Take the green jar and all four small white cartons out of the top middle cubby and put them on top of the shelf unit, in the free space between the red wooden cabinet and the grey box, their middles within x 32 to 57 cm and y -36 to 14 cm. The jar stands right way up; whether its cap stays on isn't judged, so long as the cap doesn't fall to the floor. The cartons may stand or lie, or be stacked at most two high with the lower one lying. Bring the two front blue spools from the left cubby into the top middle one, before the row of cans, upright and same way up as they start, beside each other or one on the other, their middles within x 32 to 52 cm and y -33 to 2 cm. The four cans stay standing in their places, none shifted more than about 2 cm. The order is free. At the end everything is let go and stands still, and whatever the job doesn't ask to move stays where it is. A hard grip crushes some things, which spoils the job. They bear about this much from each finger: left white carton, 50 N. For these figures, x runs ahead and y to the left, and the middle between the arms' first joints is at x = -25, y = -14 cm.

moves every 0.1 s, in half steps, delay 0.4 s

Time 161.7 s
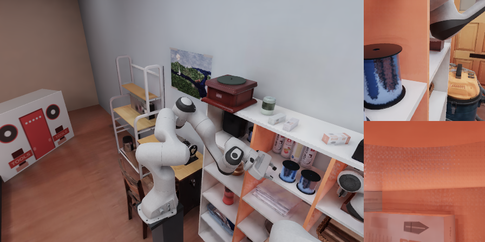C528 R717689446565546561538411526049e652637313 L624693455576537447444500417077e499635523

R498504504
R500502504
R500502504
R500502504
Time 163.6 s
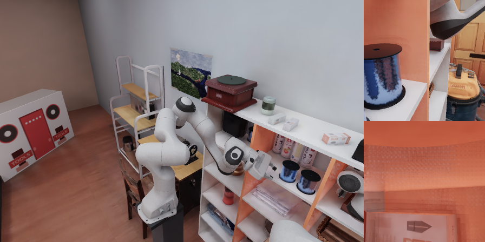C528 R717689446565546561539412526049e651636313 L624693455576537447444500417077e499635523

hold
hold
hold
R505504518501496503500
R512508532500492504500
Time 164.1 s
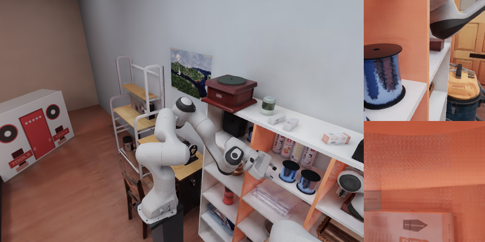C528 R717688446565546561539411525049e651636314 L624693455576537447444500417077e499635523

R522514538499494506500
R530520540496496509500
R532524532495500511500
R529520524495500511500
R522520514496500509500
R517520506494500508500
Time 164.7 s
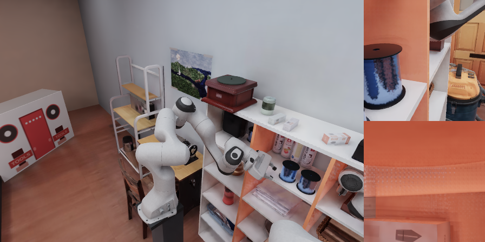C528 R719689449563545563539411525049e652638316 L624693455576537447444500417077e499635523

R513522501494502508500
R510522498494502508500
R506518496497502507500
R503520493497502507500
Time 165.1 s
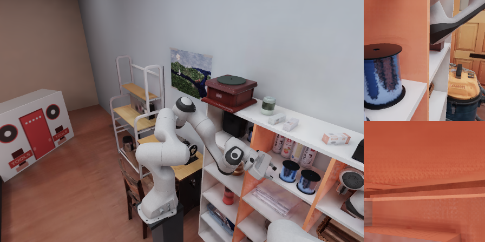C528 R722692453561548563541413527049e653641322 L624693455576537447444500417077e499635523

R497518488497502507500
R491518481495502506500
R483516475495502506500
R475514467495502506500
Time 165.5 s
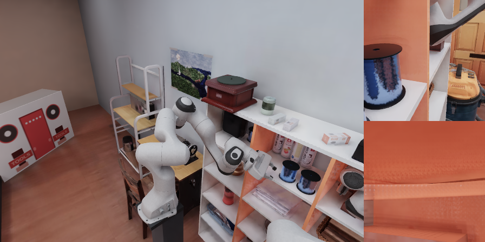C528 R723693453560549563542413528049e653641323 L624693455576537447444500417077e499635523

R465512460495502506500
R459508455495502506500
R456508452495504506500
R452508450494504504500
R452510450494506504500
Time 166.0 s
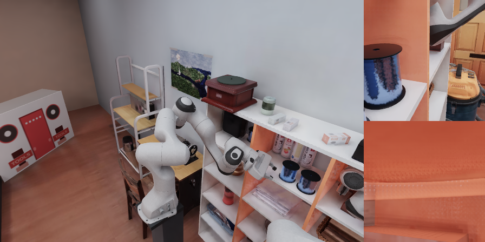C528 R723693453560549563542414528049e653641322 L624693455576537447444500417077e499635523

R452512450492508503500
R461512456492508503500
R464512458492508503500
R468510459492508503500
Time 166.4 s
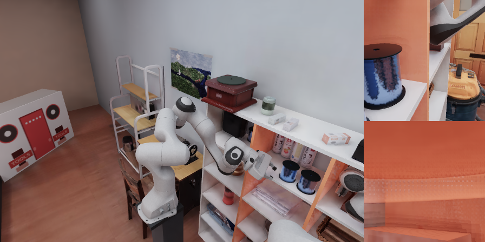C528 R719693450558549565542414528049e653641318 L624693455576537447444500417077e499635523

R470510460493510501500
R472504465493510501500
R474498469493510501500
R478492471494508499508
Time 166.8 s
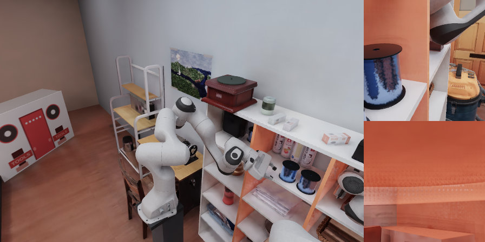C528 R715693448557550565543414528050e652640314 L624693455576537447444500417077e499635523

R484488473496508498508
R485488474496508498505
R488488473496508498500
R489492475496508498500
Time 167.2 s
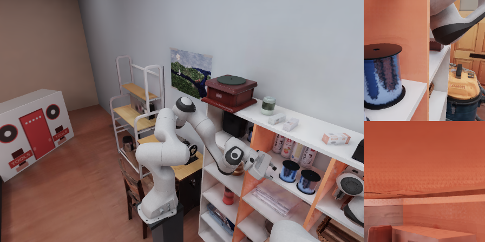C528 R712693446557550565543414528051e652639312 L624693455576537447444500417077e499635523

R489492475494508499500
R489494475494508499500
R489494475494508499500
R488492477496506500500
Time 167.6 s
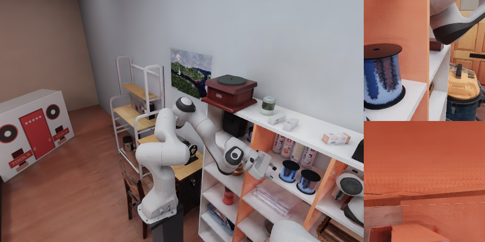C528 R712693446557550565543414528057e652639311 L624693455576537447444500417077e499635523

R490490483
R497492488
R501492494
R504494500
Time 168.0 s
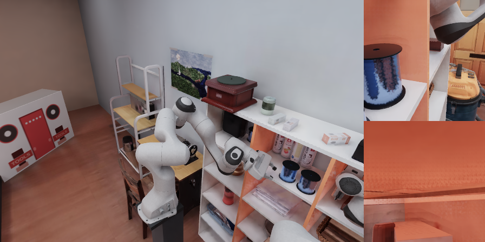C528 R711693445559550564544414527057e651638310 L624693455576537447444500417077e499635523

R503496503
R502500505
R501504507
R501504507
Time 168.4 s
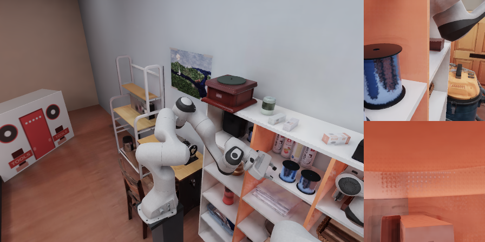C528 R710692442560551562544415528057e650634309 L624693455576537447444500417077e499635523

R500504509
R500502509
R501502507
R502502505
R503502503
R505502504
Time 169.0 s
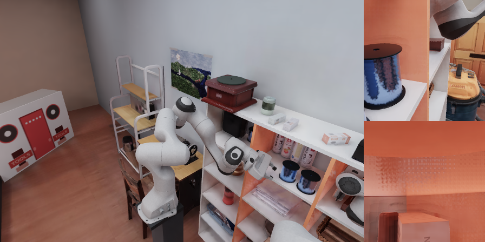C528 R710691442560551562543414528057e650632309 L624693455576537447444500417077e499635523

R505502504
R505502504
R503502503
R503504503
R502504501
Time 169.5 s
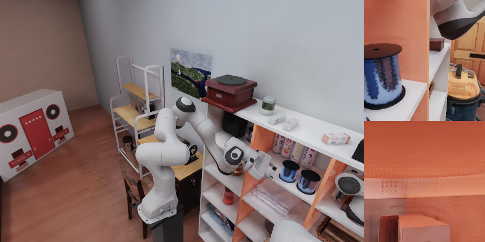C528 R710691443560551562543414528057e650632310 L624693455576537447444500417077e499635523

hold
hold
hold
hold
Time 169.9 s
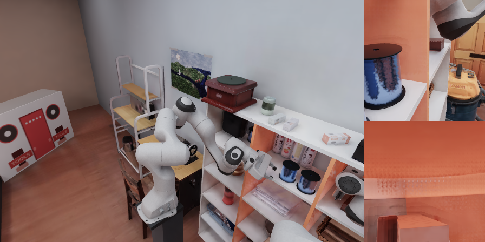C528 R710691443560551562544415528057e650633310 L624693455576537447444500417077e499635523

hold
hold
R502504505498498499500
R506512511497496501500
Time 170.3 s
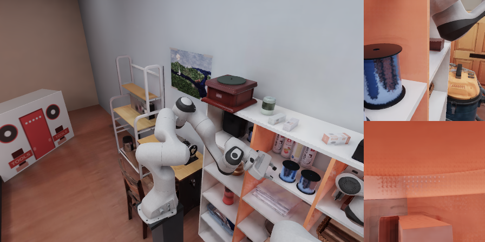C528 R710692443560551562545415527057e650634310 L624693455576537447444500417077e499635523

R512516516496496505500
R517522521497498507500
R520520520497498507500
R520516520498500505500
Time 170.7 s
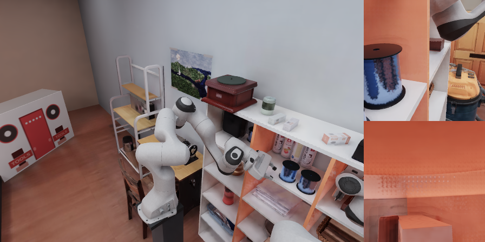C528 R710692443560551562544415528057e651634310 L624693455576537447444500417077e499635523

R518512514498500505500
R517510510
R513506506498500504495
R510504502498500504495
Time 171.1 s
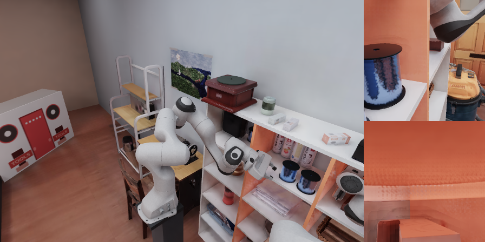C528 R712695445557554562546416531057e651635314 L624693455576537447444500417077e499635523

R506502501
R504500500
hold
hold
